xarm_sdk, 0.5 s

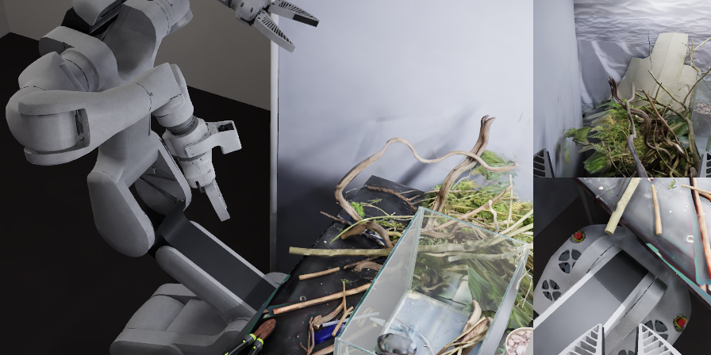R 21 -64 180, 24 17 -96, 65 -76 2, 25. L 18 333 408, 93 0 -36, 0 -100 0, 119. Base. Camera 692 -1164 1311, -35 69 -63, 89 46 0
right.set_servo_cartesian([20.9, -63.8, 180.0, 178.6, -17.0, 40.9])
right.set_gripper_position(179)
left.set_servo_cartesian([17.8, 333.0, 407.6, -179.7, -68.9, -0.3])
left.set_gripper_position(842)
base.move(0.0, 0.0, 0.0)

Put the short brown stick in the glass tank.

right.set_servo_cartesian([20.7, -63.9, 179.9, 178.6, -17.0, 40.9])
right.set_gripper_position(186)
left.set_servo_cartesian([18.0, 333.0, 407.5, -179.7, -68.9, -0.3])
base.move(25.2, 2.6, 0.0)
